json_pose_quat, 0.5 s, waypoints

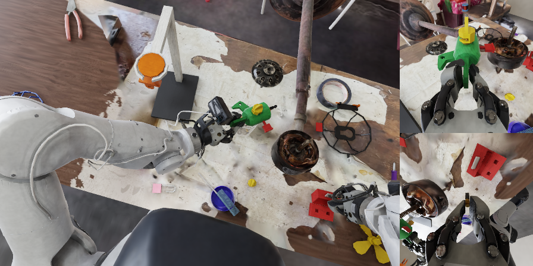R 299 -369 171, 21 1 -98, -90 -38 -19, 7. L 446 -54 187, 64 -73 -24, -74 -67 6, 9. Camera 203 4 833, 27 7 -96, 26 -97 0
{"right": {"position": [0.299, -0.369, 0.171], "rotation": [0.062, -0.827, 0.552, -0.082], "gripper": 0.007}, "left": {"position": [0.446, -0.054, 0.187], "rotation": [0.275, 0.726, -0.303, 0.553], "gripper": 0.009}}

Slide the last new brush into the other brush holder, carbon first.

{"right": {"position": [0.321, -0.331, 0.221], "rotation": [0.098, -0.874, 0.455, -0.138], "gripper": 0.000}, "left": {"position": [0.448, -0.050, 0.188], "rotation": [0.344, 0.766, -0.213, 0.500], "gripper": 0.000}}
